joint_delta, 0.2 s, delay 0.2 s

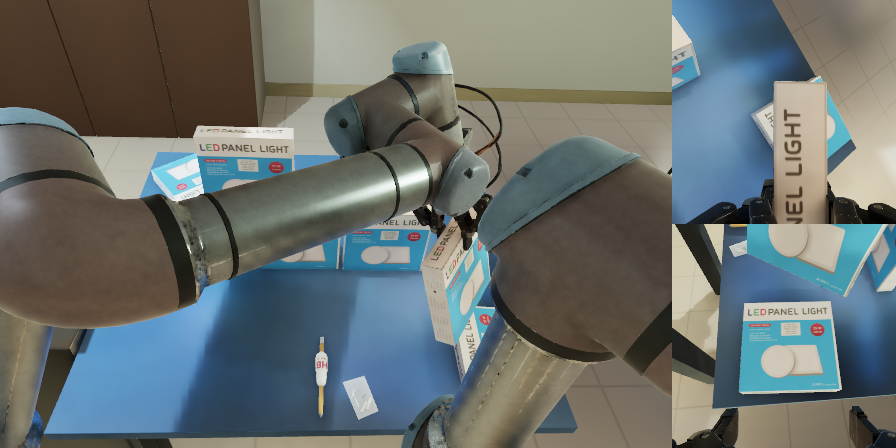R joints 32 -89 107 -90 -76 35, 375 -535 203, 3 38 -93, 100 -8 0, 87. L joints 34 -63 70 -107 -110 158, 437 -271 273, -21 -31 -93, -53 -76 37, 38. Camera -116 -31 837, 72 -5 -69, -3 -100 4

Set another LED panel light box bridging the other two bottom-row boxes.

R505483473514480511501 L474520367696634683499
